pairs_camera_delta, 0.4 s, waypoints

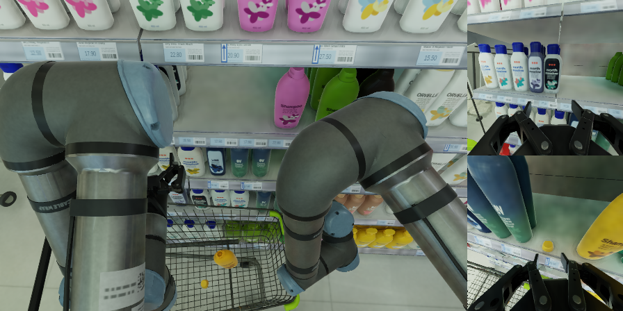R 198 89 1000, -16 -22 96, 97 -23 11, 53. L -190 4 694, -11 -75 65, 99 -13 2, 88. Camera 656, -2 -52 -86

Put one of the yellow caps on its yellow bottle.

R: position x=-11 y=-25 z=+40 rotation rx=-0.2 ry=+0.1 rz=+0.0 grip=-1 | L: position x=+0 y=+0 z=+0 grip=-1
